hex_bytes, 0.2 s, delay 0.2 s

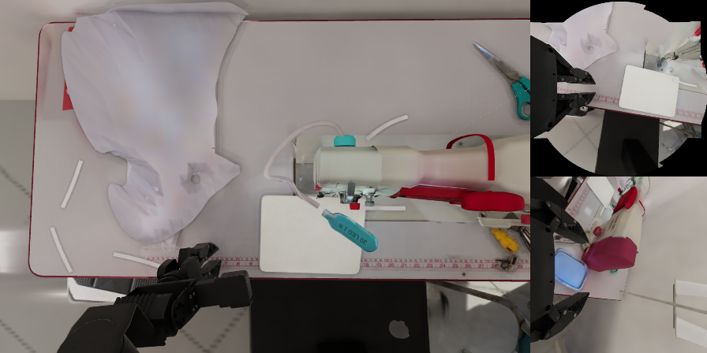R 635 646 -43, -31 59 74, 93 2 37, 108. L -123 788 -95, 21 96 20, 18 17 -97, 21. Camera 850, -3 100 7, 100 3 0

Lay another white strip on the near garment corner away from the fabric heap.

80080080080080080000076A7F67E37FA7DF84FCBC
